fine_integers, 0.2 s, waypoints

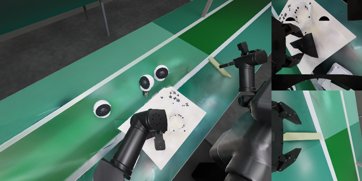R 263 -672 44, 46 -18 -87, -37 -93 0, 108. L 321 160 43, 19 -18 -97, 63 78 -2, 79. Camera 232 367 807, 39 -35 -85, -67 -75 0
26332,-67210,4365,28920,-5582,7737,10780,32087,15993,4307,9602,27298,-1517,7871

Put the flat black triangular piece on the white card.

26331,-67213,4358,28923,-5592,7748,10776,31837,15987,4219,9581,27336,-1565,3747
